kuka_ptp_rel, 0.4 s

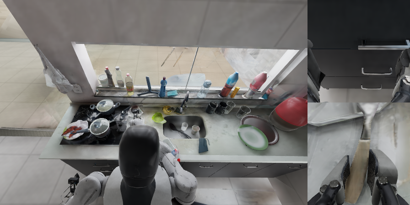R joints -22 -107 39 -39 -57 40 50, 634 82 189, 68 6 -73, 8 -100 0, 23. L joints -37 53 83 -79 54 -13 55, 153 505 66, 98 -1 -20, -1 -100 0, 100. Camera -114 -54 1291, 67 -2 -74, 0 -100 3

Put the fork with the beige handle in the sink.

R: PTP_REL {A1 1.69, A2 3.97, A3 -1.92, A4 -9.12, A5 -1.50, A6 2.83, A7 8.63}
R: GRIP(0.0)
L: GRIP(100.4)
